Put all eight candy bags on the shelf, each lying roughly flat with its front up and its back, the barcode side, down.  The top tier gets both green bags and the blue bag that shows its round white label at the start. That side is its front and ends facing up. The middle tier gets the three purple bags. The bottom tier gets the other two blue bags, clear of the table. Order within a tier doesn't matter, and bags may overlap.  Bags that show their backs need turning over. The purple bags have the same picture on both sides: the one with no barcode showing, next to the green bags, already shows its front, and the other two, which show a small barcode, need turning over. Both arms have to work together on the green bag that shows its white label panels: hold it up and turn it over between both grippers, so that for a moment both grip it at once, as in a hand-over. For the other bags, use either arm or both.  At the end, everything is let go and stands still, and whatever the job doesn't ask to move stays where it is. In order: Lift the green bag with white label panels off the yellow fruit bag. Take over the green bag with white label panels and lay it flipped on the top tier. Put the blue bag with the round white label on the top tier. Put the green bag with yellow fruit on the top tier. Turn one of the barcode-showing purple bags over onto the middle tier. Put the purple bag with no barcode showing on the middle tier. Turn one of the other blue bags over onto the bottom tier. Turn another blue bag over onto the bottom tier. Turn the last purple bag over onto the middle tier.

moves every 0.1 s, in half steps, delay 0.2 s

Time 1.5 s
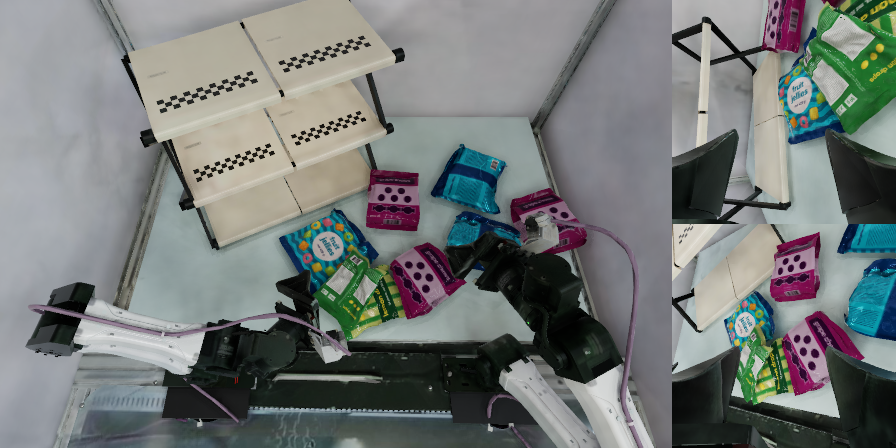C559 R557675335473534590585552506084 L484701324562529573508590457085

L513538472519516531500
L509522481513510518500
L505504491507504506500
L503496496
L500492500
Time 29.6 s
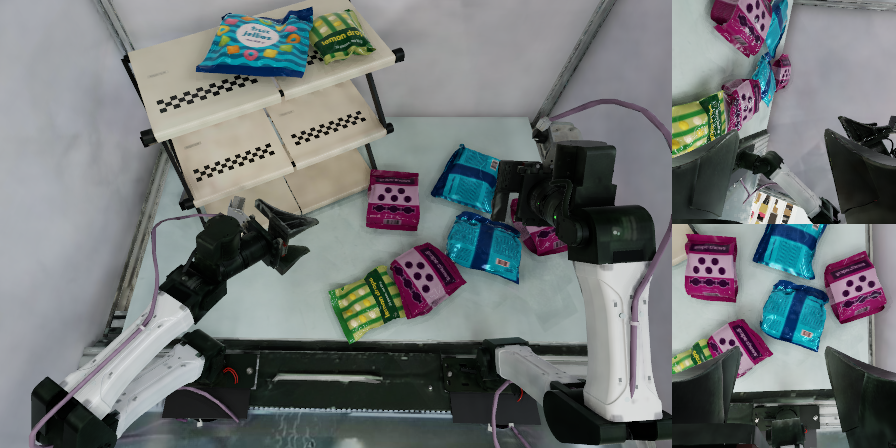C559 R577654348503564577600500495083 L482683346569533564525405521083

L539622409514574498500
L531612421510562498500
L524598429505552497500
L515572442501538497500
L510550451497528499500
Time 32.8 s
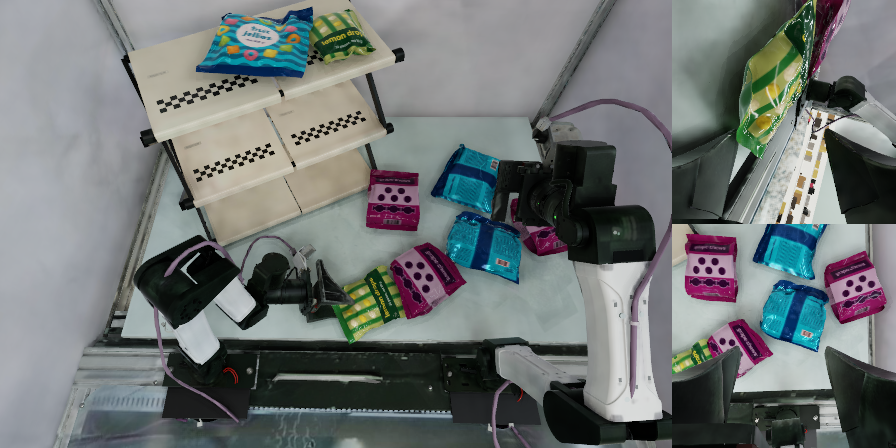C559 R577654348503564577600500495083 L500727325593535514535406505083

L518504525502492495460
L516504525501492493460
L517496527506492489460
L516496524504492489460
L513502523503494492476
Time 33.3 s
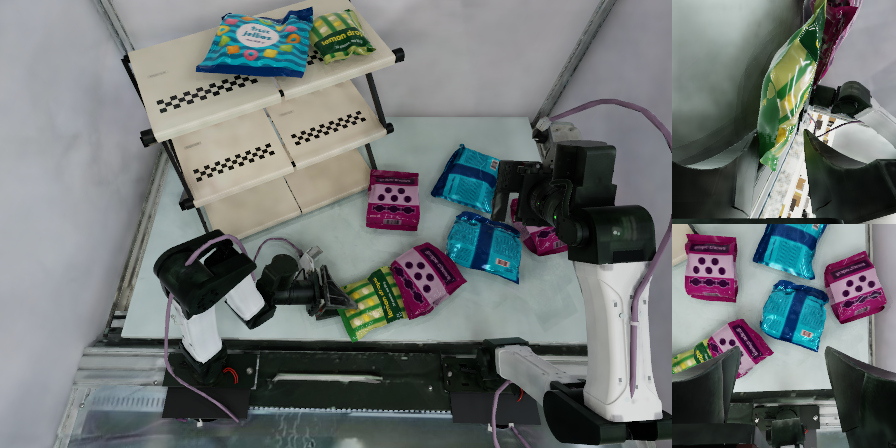C559 R577654348503564577600500495083 L503730326592537514536407507032

L511502519502494495482
L509502518501494497482
L501500511494494505482
L493500503485494511490
L487468501484494514490
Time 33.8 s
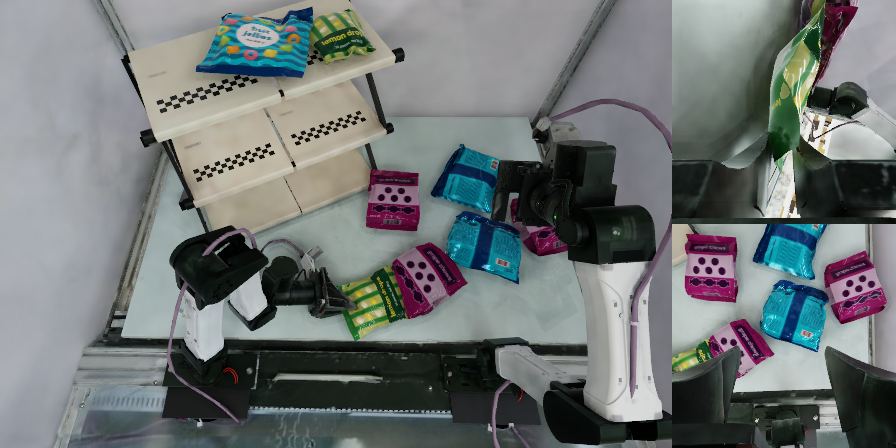C559 R577654348503564577600500495083 L504731326593533515533406506018

L483438501484494514490
L493410512496494502490
L501404522507494492490
L507442525506496493490
L508468527503496496490
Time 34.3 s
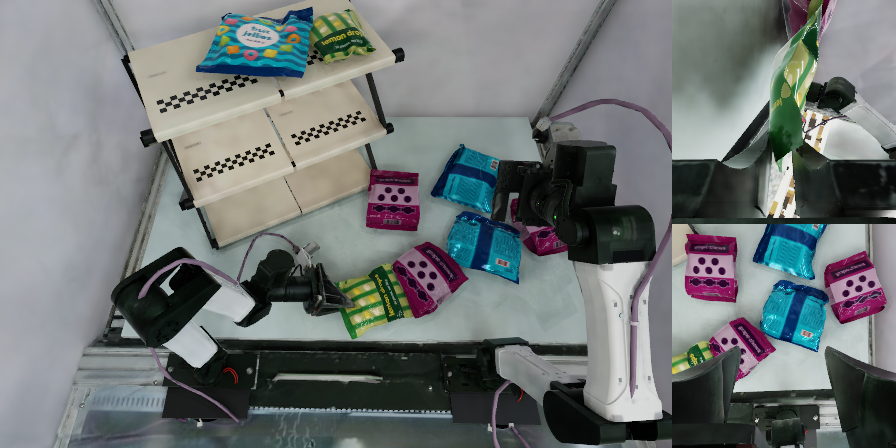C559 R577654348503564577600500495083 L502720325592535514535406508017

L508482523
L508482521
L510478522505496496490
L510476522504496494490
L509476520504496494490
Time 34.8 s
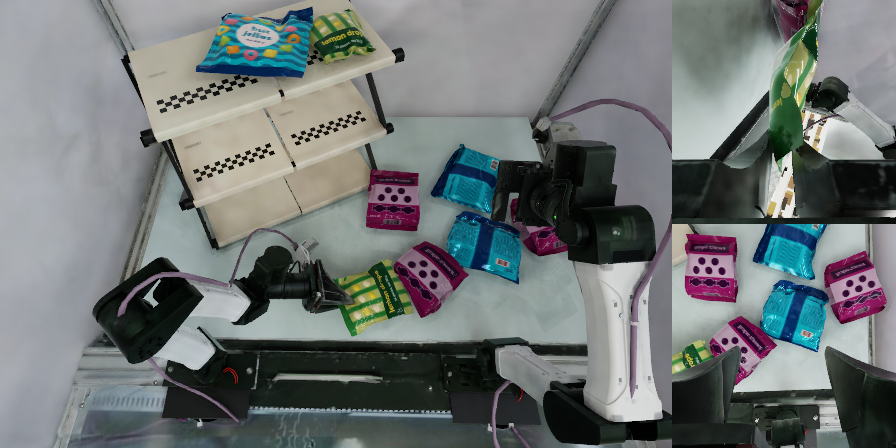C559 R577654348503564577600500495083 L502718325592536515535407508017

L505484515503498496490
L502490508
L502494504
hold
hold
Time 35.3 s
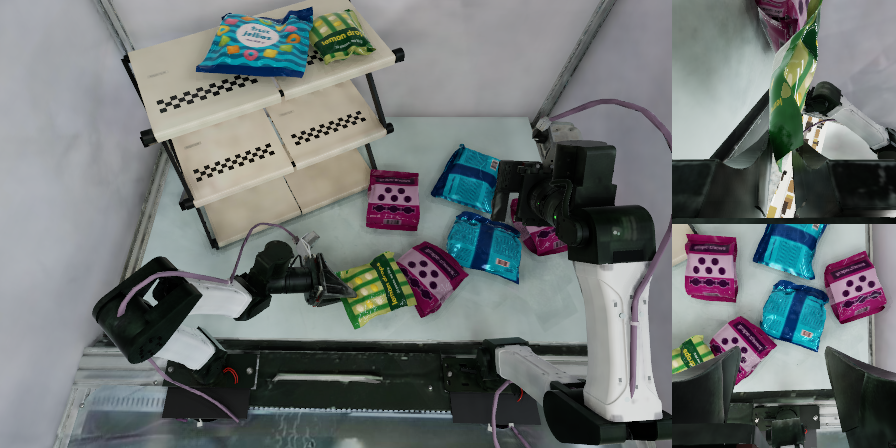C559 R577654348503564577600500495083 L503715328593533517533406507017

hold
hold
hold
hold
hold
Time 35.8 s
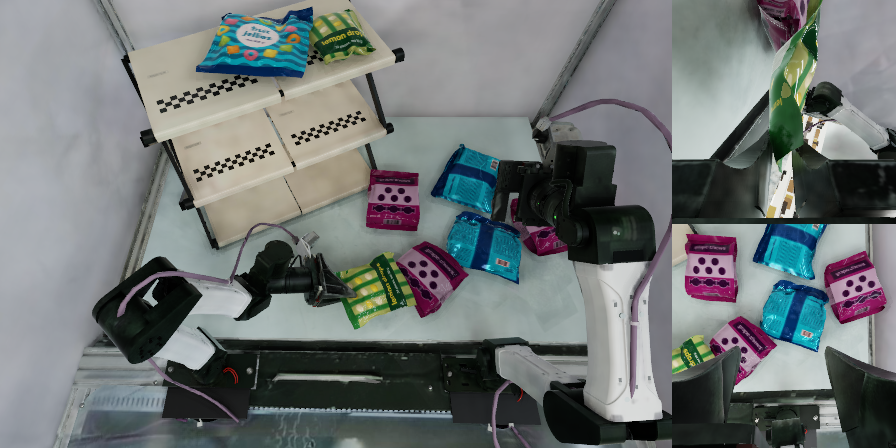C559 R577654348503564577600500495083 L503715328593534517533406507017

hold
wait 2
L493496499500496500490
L487490500498494501490
L473468504499488498490
L460454508499482498490
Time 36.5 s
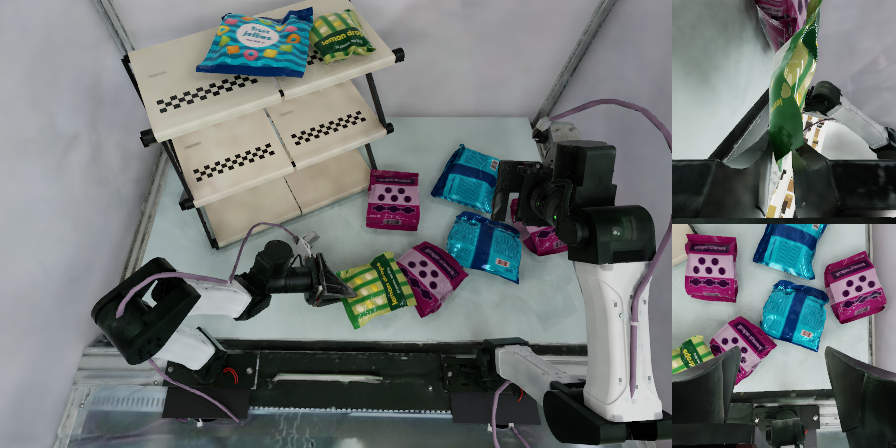C559 R577654348503564577600500495083 L503714328593533517532406506017

L442428514504474494490
L431412517506468493490
L425398524509462491490
L426390530511460490490
L428378540515458489490
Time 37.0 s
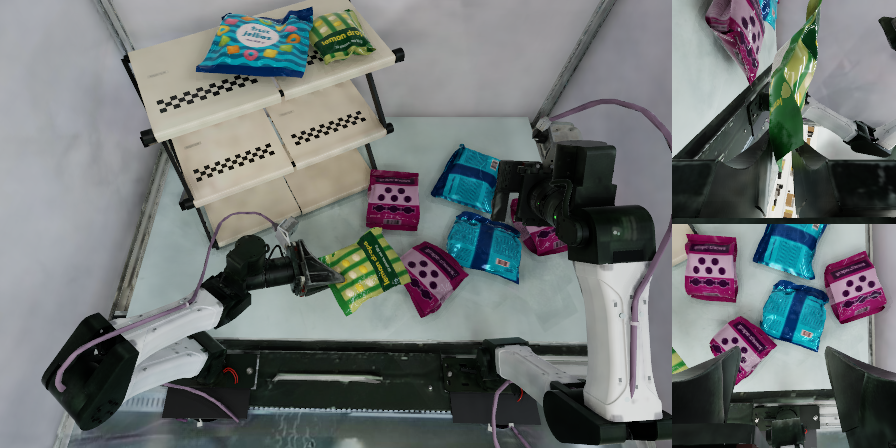C559 R577654348503564577600500495083 L495694330594519530521402498017

L429370547516456488490
L426368550518452487490
L423366552520450486490
L417368554520446486490
L413368559520442486490
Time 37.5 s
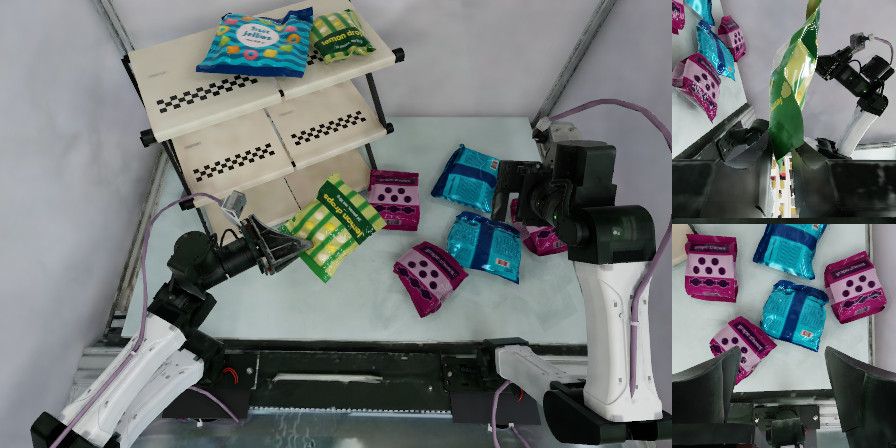C559 R577654348503564577600500495083 L481662335585498553509402481016

L408376568512440488490
L403382576505438487490
L392398595489434485490
L386416609479432483490
L378432621466428480490
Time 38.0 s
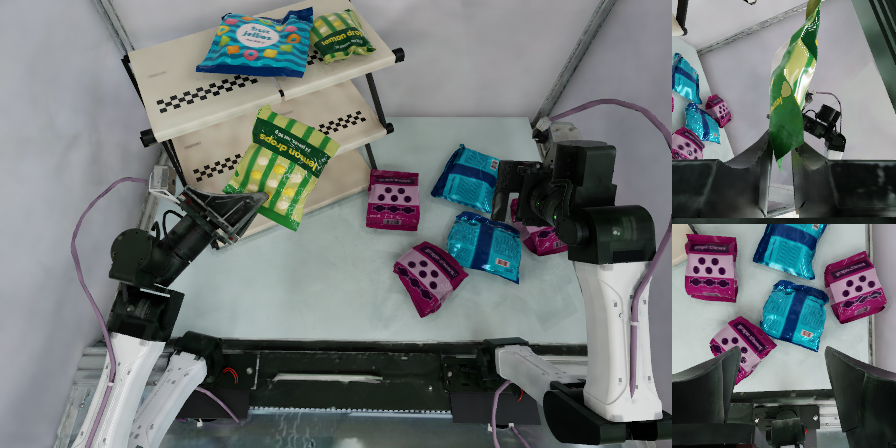C559 R577654348503564577600501495083 L464631341562478575509407465016

L372444627463428478490
L370462632457428478490
L368478637452428478490
L373504644446432479490
L377522646443436478490
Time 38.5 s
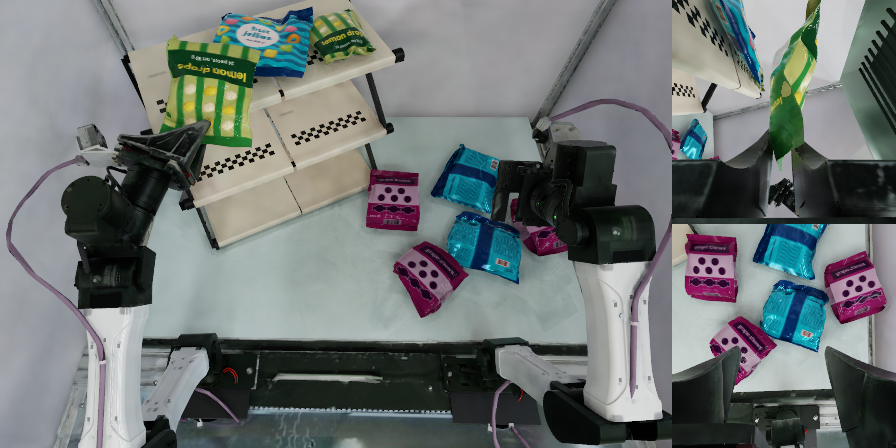C559 R577654348503564577600500495083 L443611359525483595511403480016

L393538634449446480490
L407548621457454483490
L434554584472466487490
L452544558485474492490
L468542535494482496490
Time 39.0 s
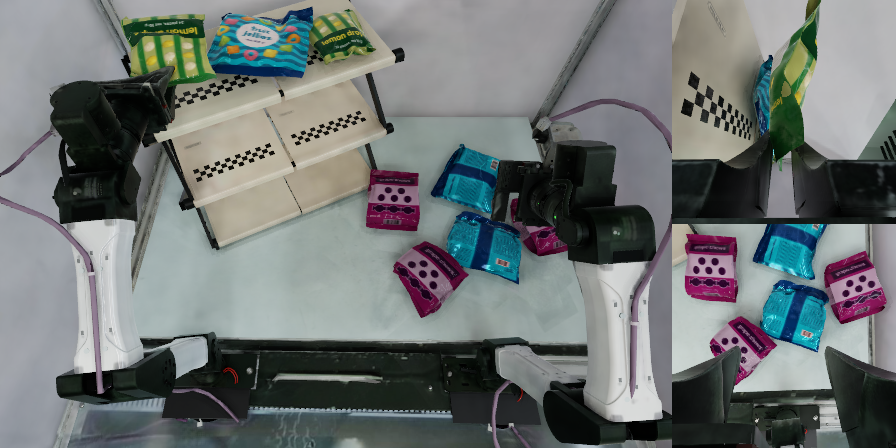C559 R577654348503564577600501495083 L426611385495510599502401510016

L475546527496488497490
L481556525495490498490
L483550519495492498490
L483536510491492500514
L484540508484492499511
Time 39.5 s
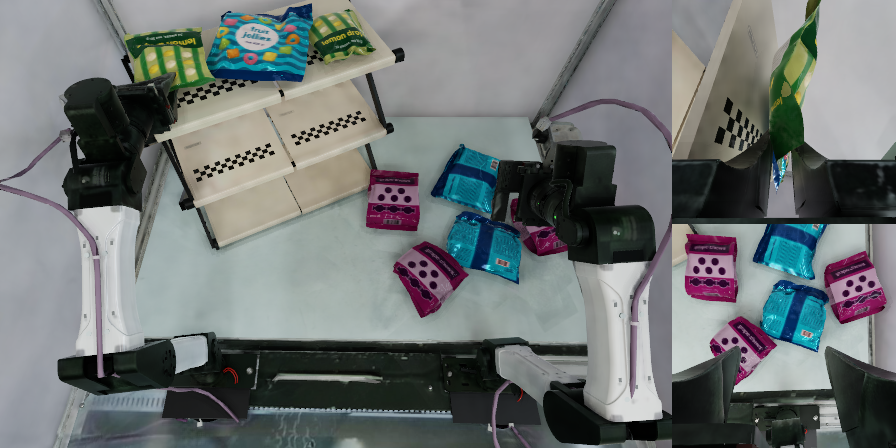C559 R577654348503564577600501495083 L424618389491517598499401517016

L484546508472492498520
L486548507463492497509
L484532514468492497521
L483530521472492498515
L484540523475492499510
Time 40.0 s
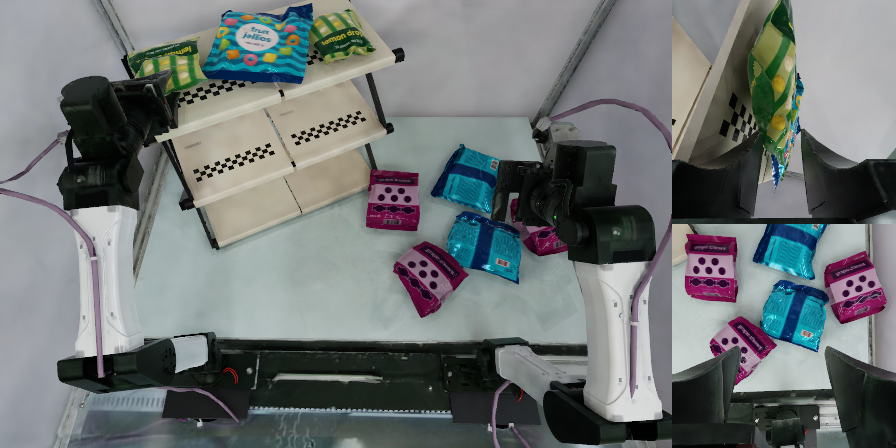C559 R577654348503564577600501495083 L423618387491521597498402521037

L483544521479492499500
L484546518482492500500
L484544518485492501500
L484540518487492500500
L484538518487492501500
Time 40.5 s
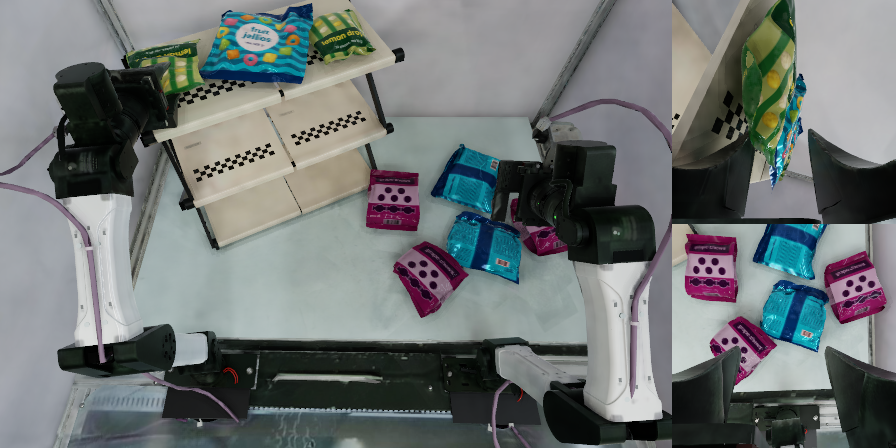C559 R577654348503564577600501495083 L423617388491527596497404527050

L486534518489494501500
L489528514491494500500
L493518508494496501500
L495510503
L498506501
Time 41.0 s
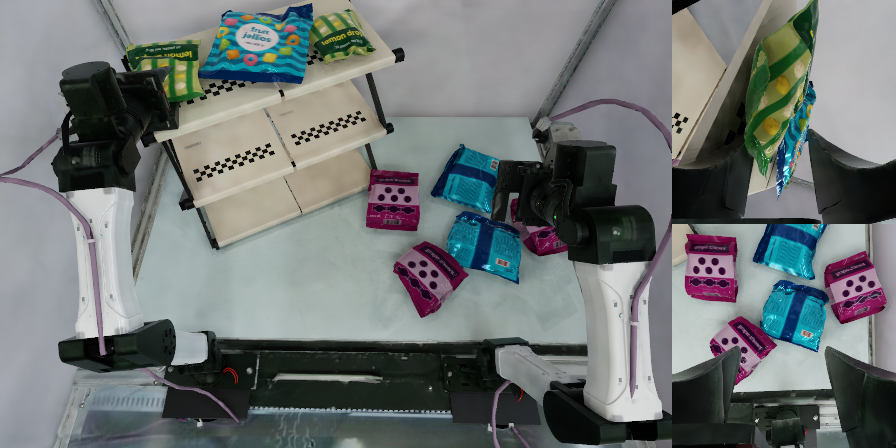C559 R577654348503564577600501495083 L422621390489532594496405531050

L498504501
L500504500
L500504500
L500504500
L500504500
L500504500
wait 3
L500504500
R500502509506500493500 L501506493
R501502517508502485500 L502506486
R488516532515496471500 L504508463
R478532543517492457500 L508510441496500500500
R455556554518484441500 L514512412493504503500
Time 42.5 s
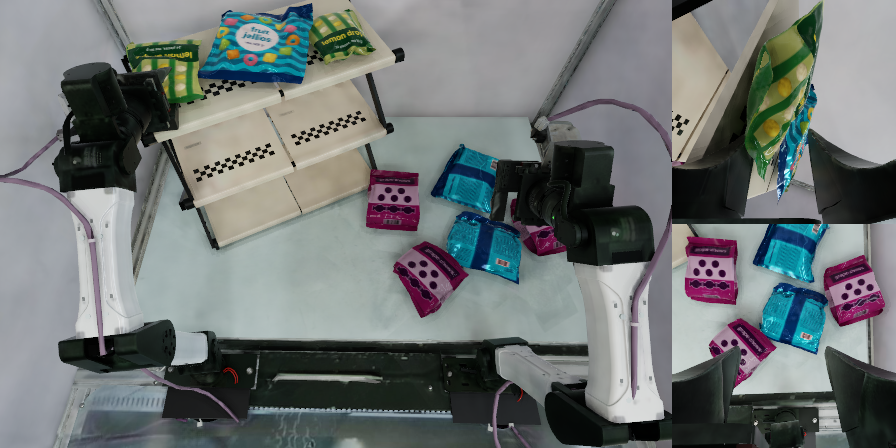C559 R576654349504562578600498496083 L422621390488531594496405531050

R439566564522480430500 L520512391492506506500
R424576569522476421500 L529518387495518522534
R418580570523476418500 L536524388497530537534
R414582571524476414500 L544546400498546563525
R411584569523476412500 L549582417492556581500
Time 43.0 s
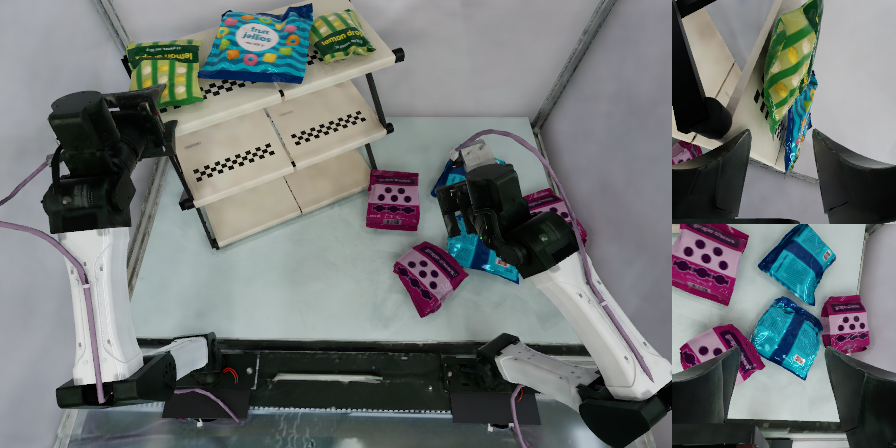C559 R560669357506556582592464518083 L423619374487527596499404527070

R409584565523474412500 L550582437506566597500
R407582561523474412500 L552566442522574607500
R411584555521474413500 L548558447538576613500
R414584552517474415500 L549546453552576615500
R430574539513478425500 L545544464563572616500
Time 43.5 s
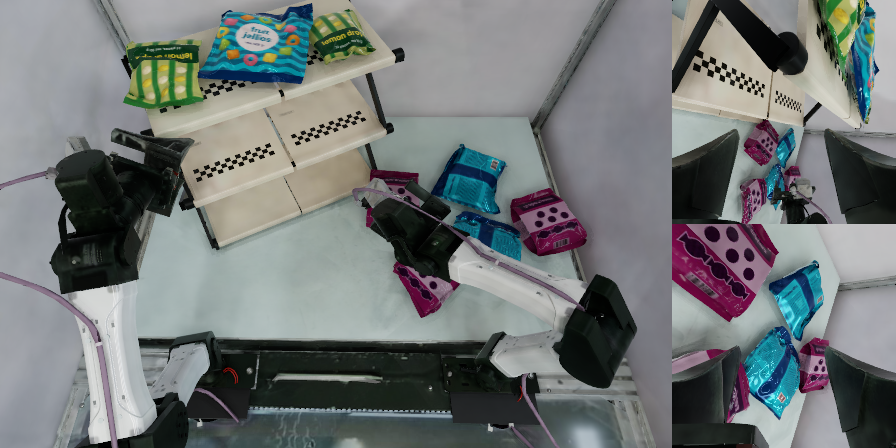C559 R539692368512547587554423534083 L428638359503531595548416526083

R446564530511482435500 L541544470572566614500
R470542516509490454500 L535540475578558609500
R485530505507496468500 L531534477583550602500
R499510498506500480500 L525526484576540586500
R505500496505504487500 L524518486568532570500
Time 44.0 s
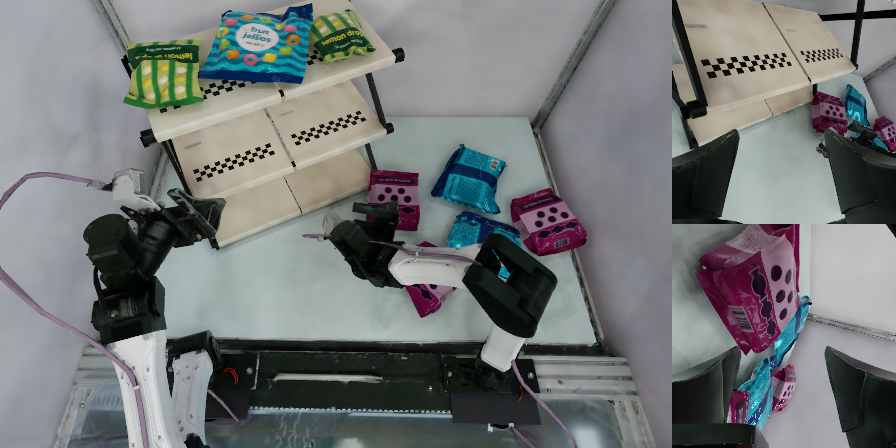C559 R525710375515541590513409539083 L433657350525514596589458483083

R506494495505504491500 L522504490551522547500
R508494494505504491500 L517498490535516532500
R508496494505504491500 L514484493525512519500
R508496494505504491500 L511476495518510514500
R506498495503504492500 L511476495516508510500
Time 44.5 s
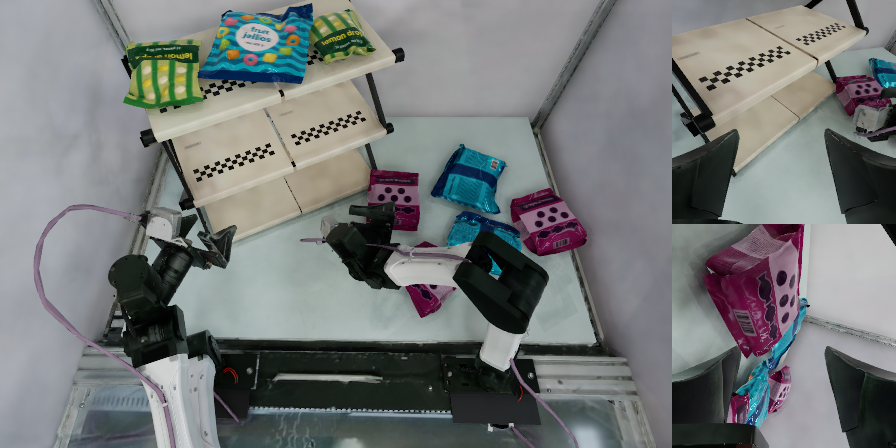C559 R524711375515540591509408539083 L435668349535500594593492465083

R507500497502502495500 L509476496513508509500
R505502497 L511478495512508507500
R504502498 L511478495511508506500
R504502498 L509482496509506505500
R504504498 L505486497506504504500
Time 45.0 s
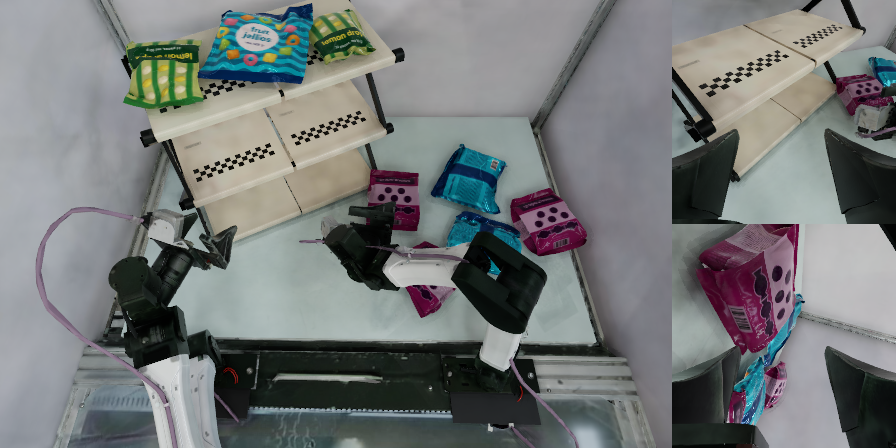C559 R525710375518537591507407537083 L436667349537497593593496463083

R502504499 L504492498
R502504499 L501496497
L499496498
hold
hold
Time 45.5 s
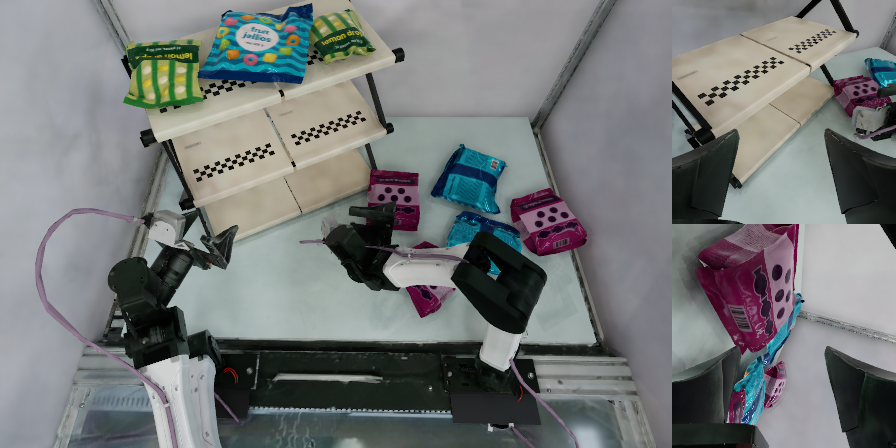C559 R525710375518537591507407536083 L437665348539495592592500461083

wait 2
R496508502502500504500
R494514505503500507500
R491540509503500507500
R492564511503500507500
R494580511502500504500
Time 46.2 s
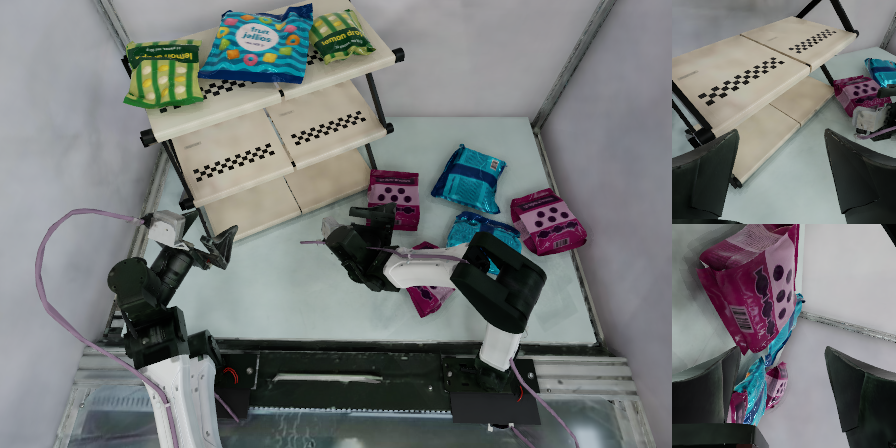C559 R525711375517536591508407536083 L437665348539495592592500461083

R498578510501500502500
R496554520501498502500
R495536531501496502500
R501516553 L500504500
R505510571498496501500
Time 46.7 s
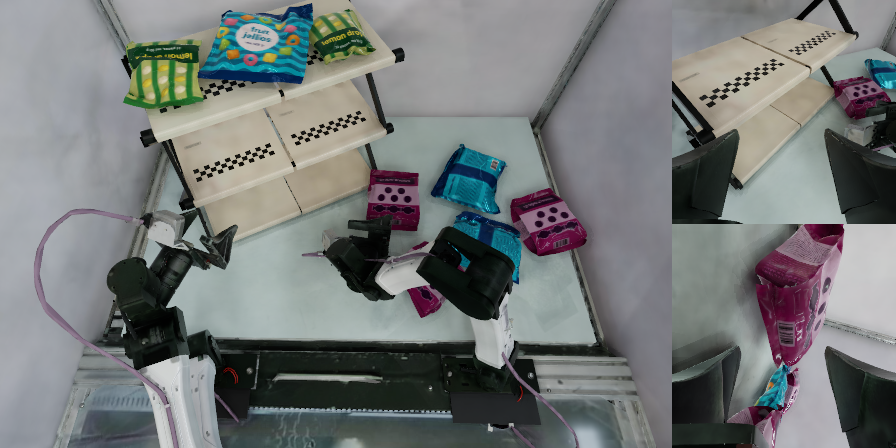C559 R525725375518537591506407536083 L437664348539495592592500461083

R505506582496494502500
R501506588496494502500
R500506584495494504500
R499508582495494504500
R498506565497494504500
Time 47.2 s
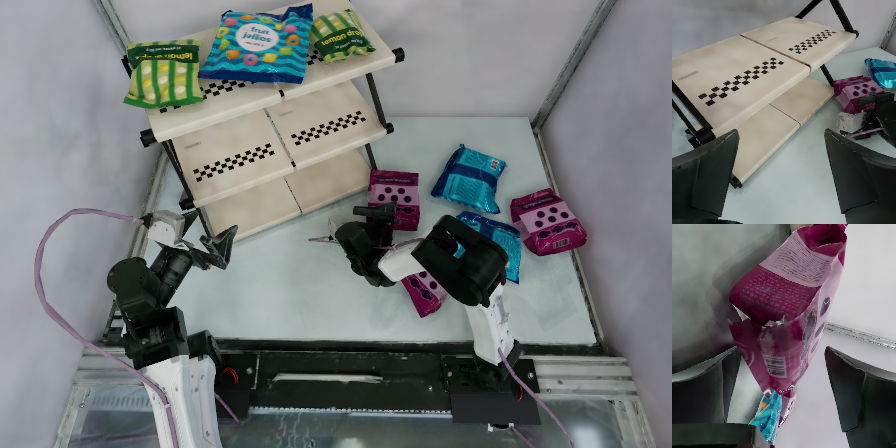C559 R529726387520536591505407536083 L437665348539495592592500461083

R496504553499494503500
R492500535504496503460
R489498529507496506460
R491494524509498505460
R493492523509498505460
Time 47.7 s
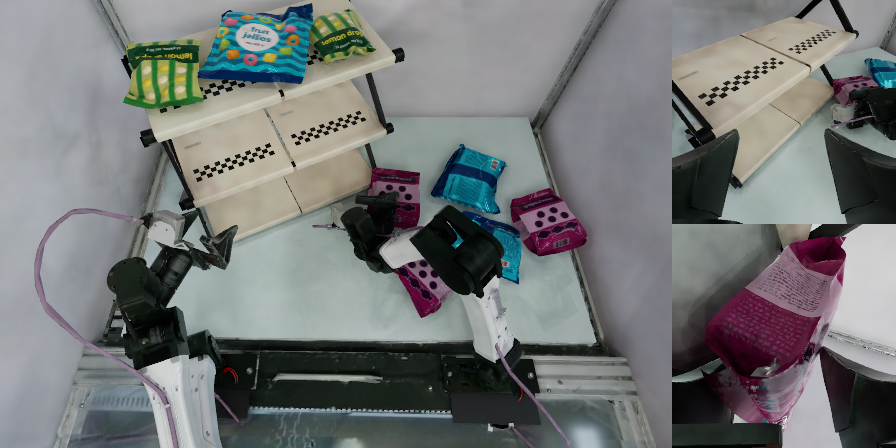C559 R530728396520536591504407536070 L437665348539495592592500461083

R492492521509498505460
R493492519507498506460
R495480513504498503490
R499470507498498501490
R499434503
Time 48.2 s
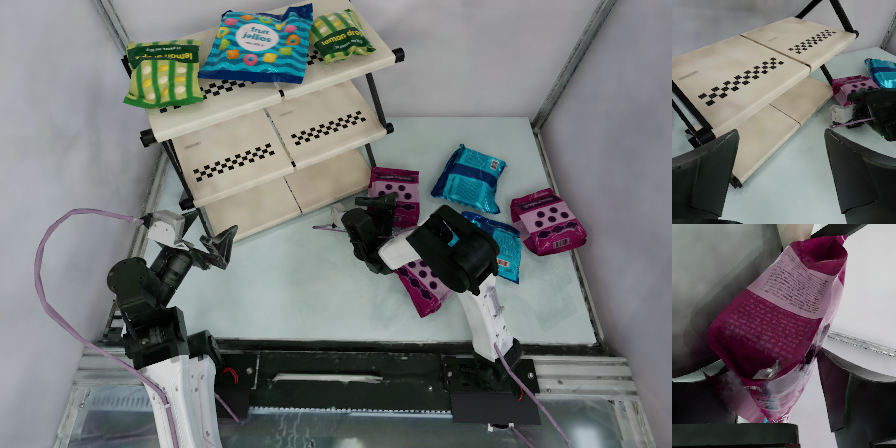C559 R530728396520534592503406534066 L437665348539495592592500461083

R499398498497498499490
R492378502504498505490
R485364511516500515490
R483386517519502517490
R483414519517502517490
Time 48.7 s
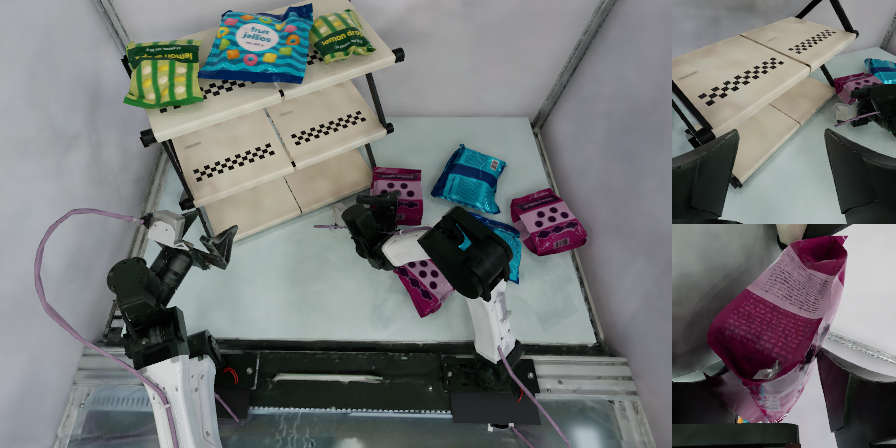C559 R532722394521539590499408540066 L437665348539495592592500461083

R483432517515502513490
R485434516515502513490
R484432518516502515490
R483430519517502517490
R484434518517502517490
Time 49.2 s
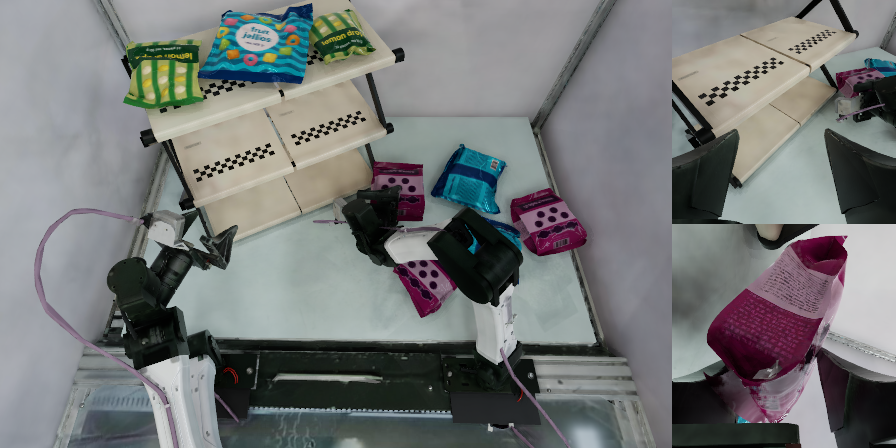C559 R532718395521539590499408540066 L437665348539495592592500461083

R490446511515502513490
R495470504508502507490
R500496500
R500508500
R500508500
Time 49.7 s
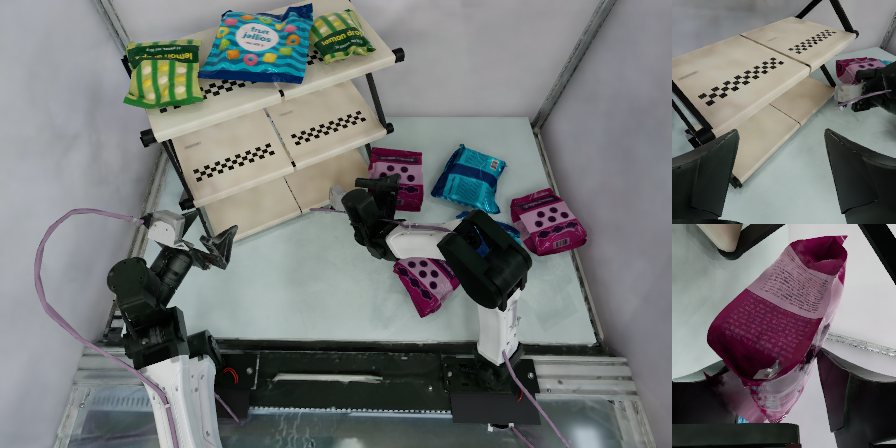C559 R530709397518534592506406533066 L437665348539495592592500461083

R502508499
R502508499
R502508499
R502508499
R502508499
R500508500
R500508500
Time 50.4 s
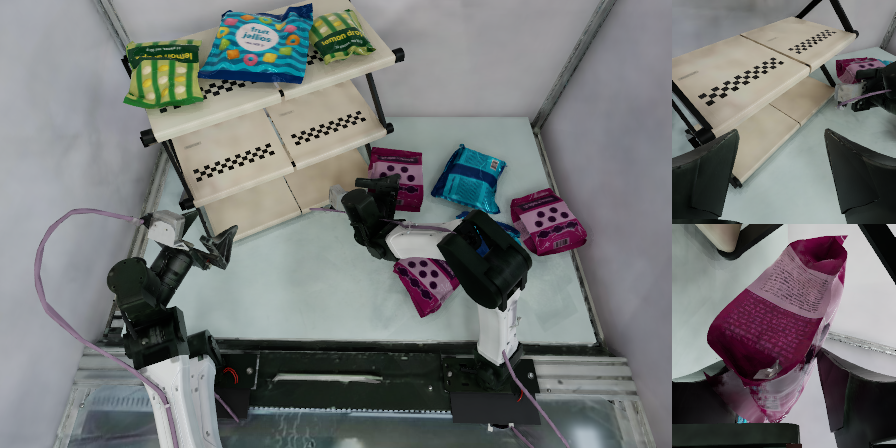C559 R530709397519533592506406533066 L437665348539495592592500461083

R504520485490500507490
R508532470481502516490
R517538432463508535490
R526538400450510550490
R526510368440520575490
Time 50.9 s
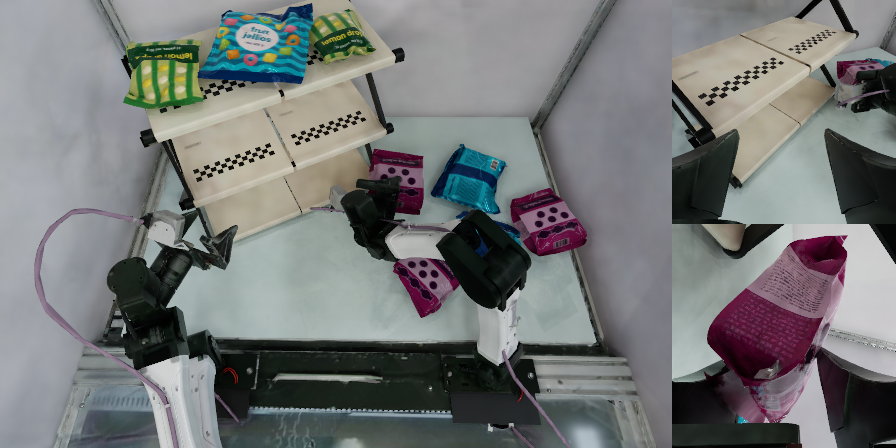C559 R530712395520536591511407535066 L437665348539495592592500461083

R525490347436530590490
R514476346434542600490
R498466355433550602490
R479450375436560603490
R469436387438566602490
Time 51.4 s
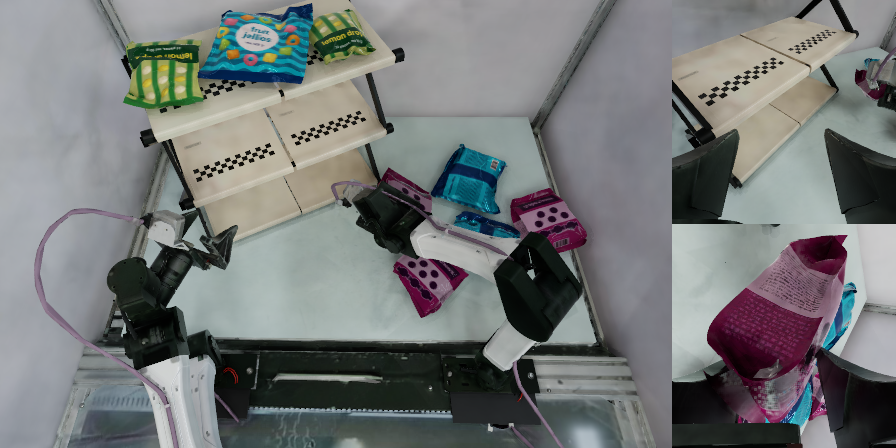C559 R532707377507564577556434550065 L437665348539495592592500461083

R464426400440572599490
R461418408442576593490
R455410433457570596490
R449402453473566597490
R448398478495556606490
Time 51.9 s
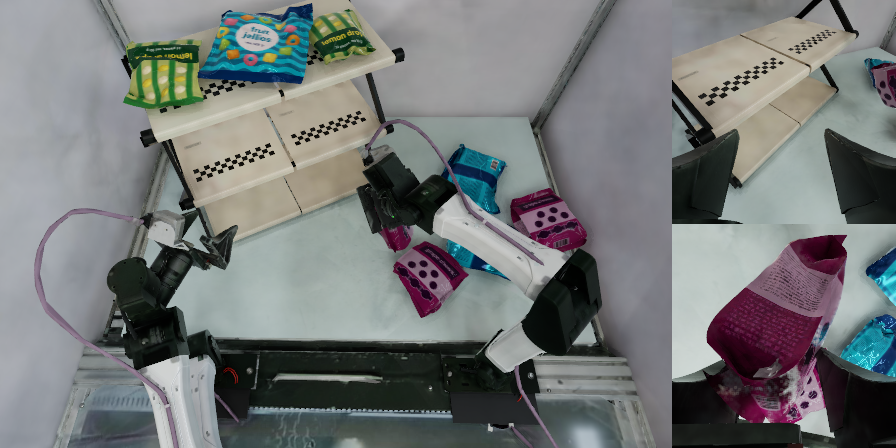C559 R523690366488578562596493528065 L437665348539495592592500461083

R445384495515550612490
R445378506533538622490
R447380509543528628490
R453408509537516615490
R456422505533506604490
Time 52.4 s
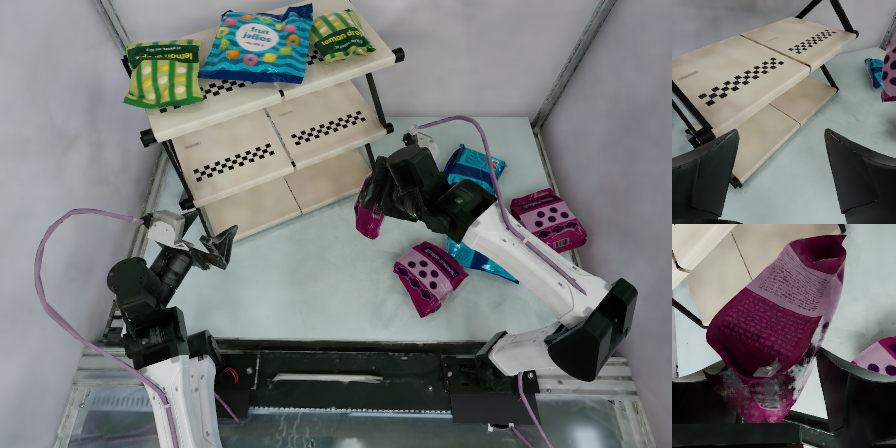C559 R516673364468559574587549498065 L437665348539495592592500461083

R463450502521498574490
R473474495514494553490
R481474491508490536490
R484470490507490525490
R484466490508488521490
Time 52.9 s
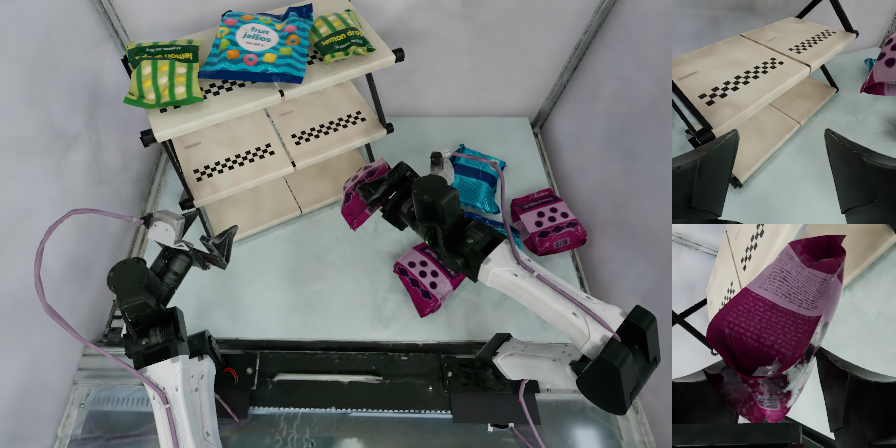C559 R513670366458534584560580498065 L437665348539495592592500461083

R486466489507488519490
R488470488506488517490
R487474486505488515490
R490478487504488514490
R491486491502490508490
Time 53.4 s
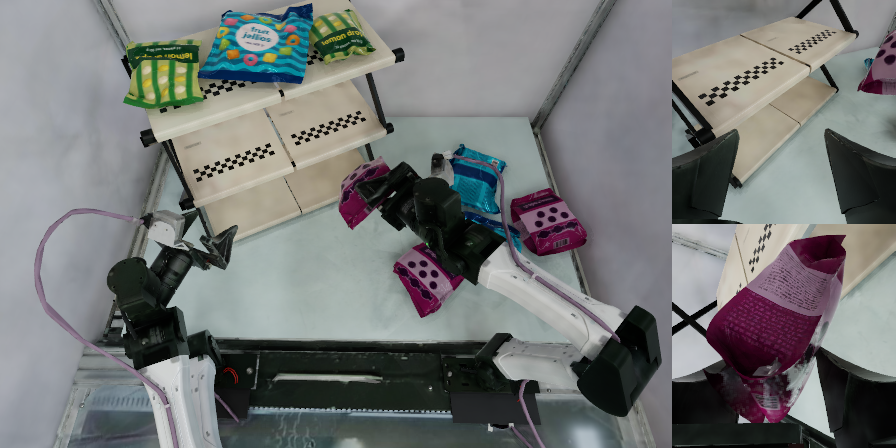C559 R512669365456530585556583500065 L437665348539495592592500461083

R493496494500494504490
R494504496
R497506499
R498508501
R500506500
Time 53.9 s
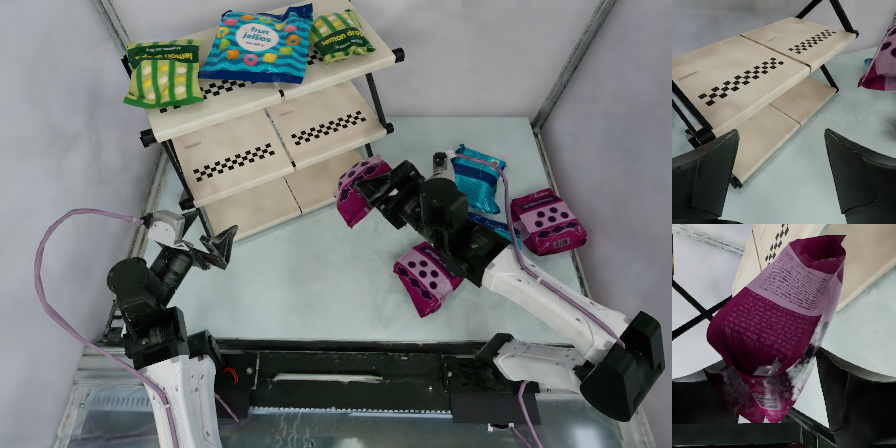C559 R511666364451526583551586503065 L437665348539495592592500461083

R500506500
R500504500
R501504502
R501504502
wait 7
R493476503506500517490
R484450508515500537490
R478420506523496567490
R477392502531490589490
R477384507532484602490
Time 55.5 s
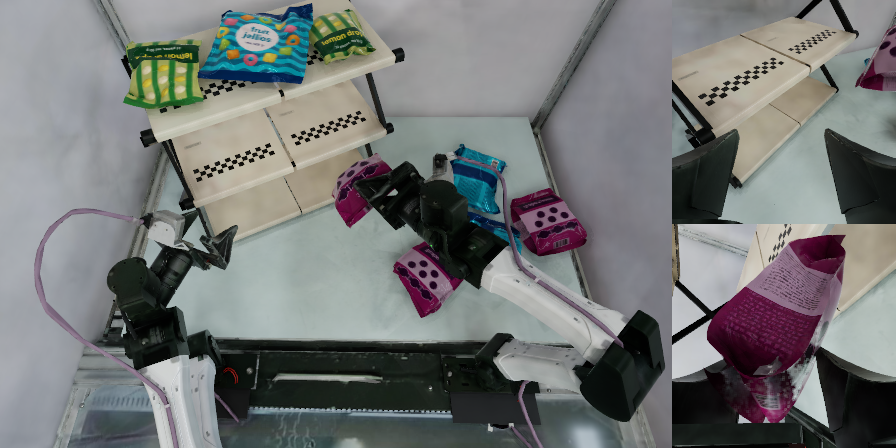C559 R510665365450521584545589504065 L437665348539495592592500461083

R477380513531480609490
R472412549522484589490
R469444574512488567490
R469468612502500537490
R469472641496508515490
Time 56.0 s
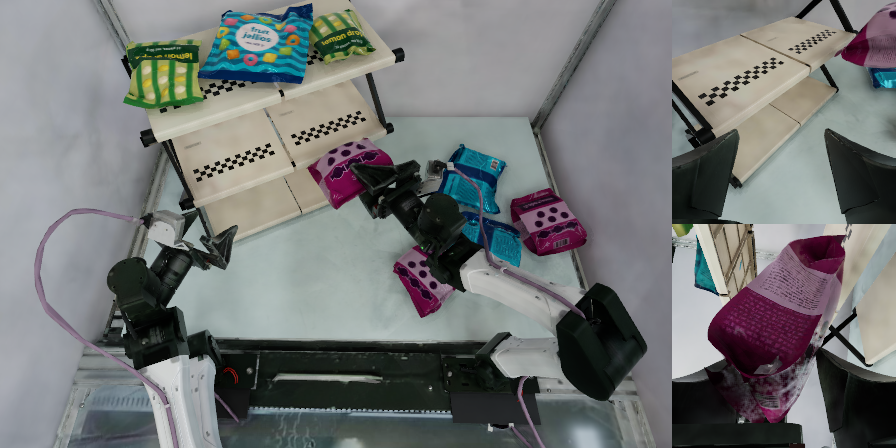C559 R504660372445489583499599513065 L437665348539495592592500461083

R468450658497514504490
R472446666495516498490
R472460666490518494490
R471478664487518491490
R477492643487516491490
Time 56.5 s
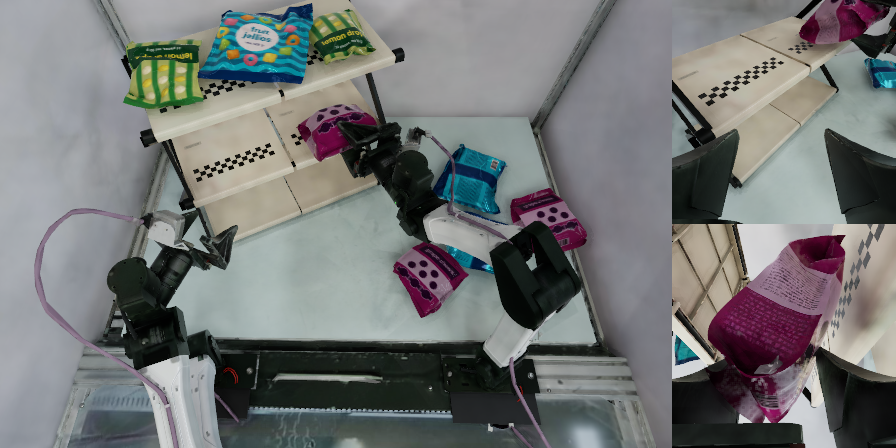C559 R498659401452490587494599508065 L437665348539495592592500461083

R484494625489516492490
R493494587494512496490
R498488561500510500490
R502488528504506500490
R504486514505504502490
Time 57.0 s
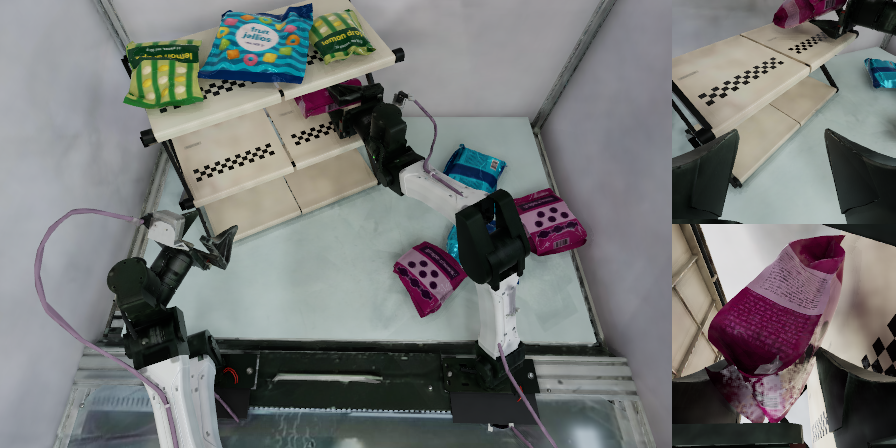C559 R492660427459496591497600503064 L437665348539495592592500461083

R505486506504502500490
R506490504502502499490
R508508503485502492514
R507526501471502485512
R511534495451502476519
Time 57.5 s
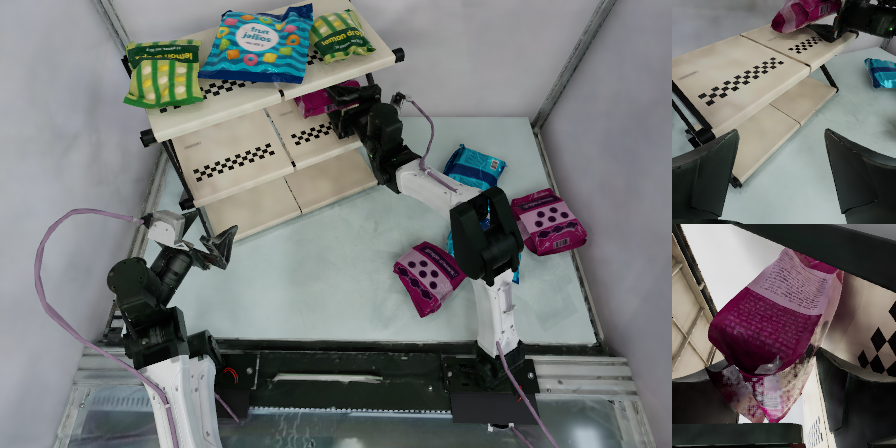C559 R492664429459498591498600501064 L437665348539495592592500461083

R515550489432502468509
R514540491439502473506
R512528497453502480500
R510534498467502487500
R507542501475502490500
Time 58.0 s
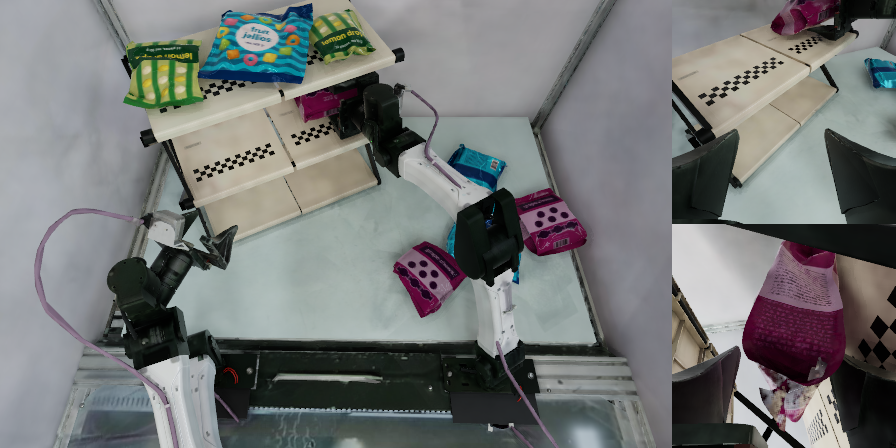C559 R491663429460520590507598482084 L437665348539495592592500461083

R508542498480502490500
R508532498485502492500
R508520498489502494500
R508516498491502495500
R508516498491502495500
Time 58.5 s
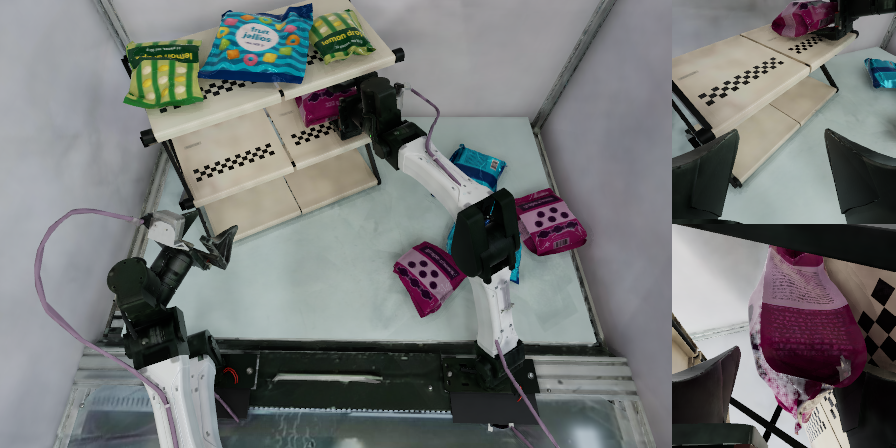C559 R492665429461528588510596474084 L437665348539495592592500461083

R506516499493502494500
R504514500494500496500
R504514500
R503512501
R502512499
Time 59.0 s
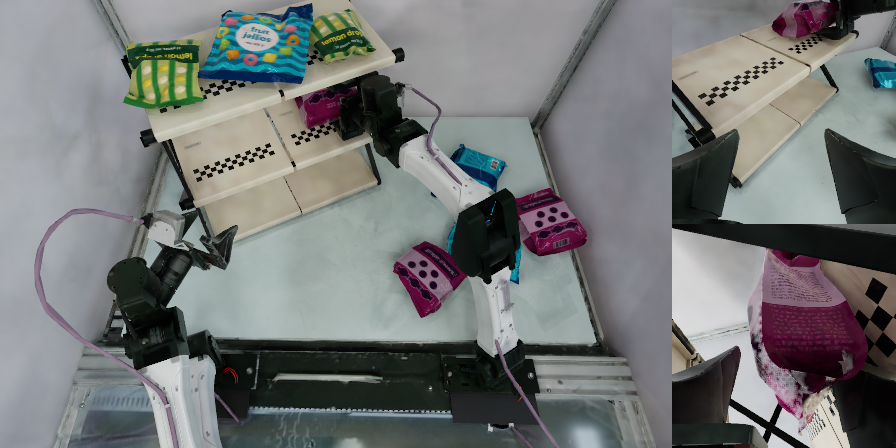C559 R492666429462531587511595471084 L437665348539495592592500461083

R500510500
R497510499
R500510500
R500510500
R499508498
R499508498
R499508498
R499508498
R499506498
R499506498
R499506498
R499506498
R499506498
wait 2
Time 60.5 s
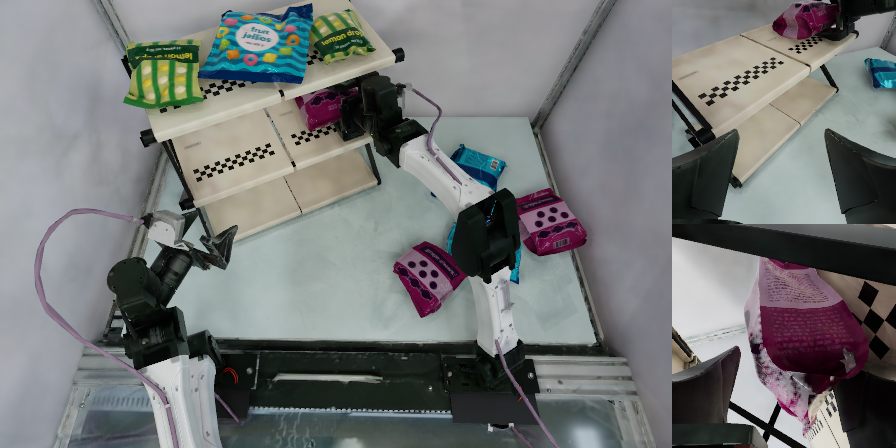C559 R493667429462532587512595470084 L437665348539495592592500461083

hold
R498496501
R498496501
R502492495 L498506505502496510500
R504488489504502503500 L497514508504492518500
R514488469 L518526509507496534500
